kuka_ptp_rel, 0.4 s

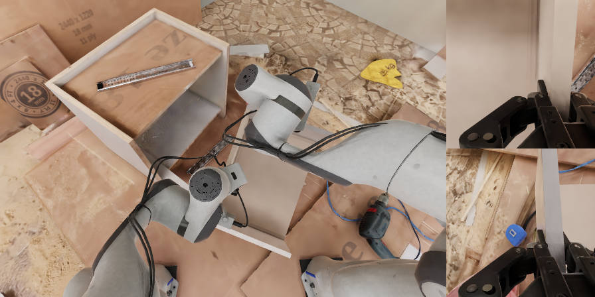R joints 5 0 26 -116 -37 97 -18, 490 -209 347, 10 -62 -78, -82 38 -42, 18. L joints -18 -32 -28 -162 -17 150 -9, 317 60 221, 28 -12 -95, 40 91 0, 18. Camera 87 81 984, 45 -4 -89, -5 -100 2

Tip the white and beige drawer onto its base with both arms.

R: PTP_REL {A1 -0.48, A2 4.18, A3 -0.02, A4 -0.37, A5 6.67, A6 -1.27, A7 2.67}
R: GRIP(0.4)
L: PTP_REL {A1 0.34, A2 0.93, A3 4.61, A4 0.80, A5 1.45, A6 -8.20, A7 9.30}
L: GRIP(0.2)
